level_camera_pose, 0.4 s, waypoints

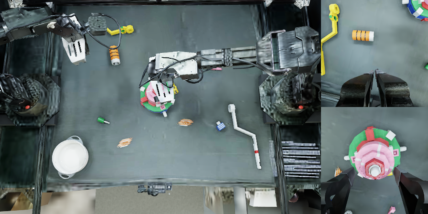R -7 879 279, -2 100 0, -22 0 97, 66. L -246 816 389, 19 98 6, 27 1 -96, 0. Camera 990, 0 97 24, 100 0 0
R498720320498600500478500597066 L439704347519598506527501404000

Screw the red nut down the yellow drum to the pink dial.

R499719319500600498433501574067
